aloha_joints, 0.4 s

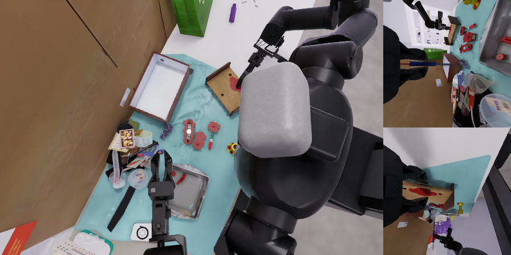R joints 41 -60 -8 -92 103 -52 -49, 152 -303 36, 18 86 -48, 11 47 88, 45. L joints 24 106 -27 -131 -127 29 2, 318 139 242, 43 -82 -38, 89 46 2, 16. Camera 199 141 1059, 7 -16 -98, -91 -41 0
[0.416, 1.844, -0.478, -2.283, -2.209, 0.502, 0.040, 0.17, 0.715, -1.047, -0.136, -1.613, 1.803, -0.899, -0.853, 0.49]

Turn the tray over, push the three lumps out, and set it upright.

[0.434, 1.751, -0.376, -2.315, -2.251, 0.384, 0.033, 0.00, 0.853, -1.103, -0.266, -1.612, 1.798, -0.892, -0.938, 0.50]
